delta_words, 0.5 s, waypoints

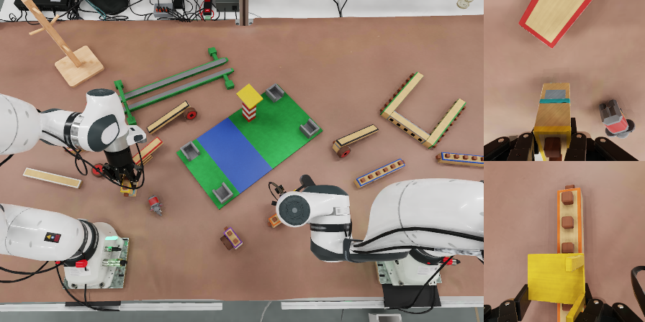R 156 995 213, 14 96 22, 55 11 -83, 64. L -404 966 275, -3 87 -50, 100 0 -6, 32. Camera 1036, -1 94 35, 100 1 0

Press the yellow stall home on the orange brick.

R right 3 down 6 near 2 tipaway 1 ccw 1 tipright 2 open 21 L right 0 tipaway 1 close 32
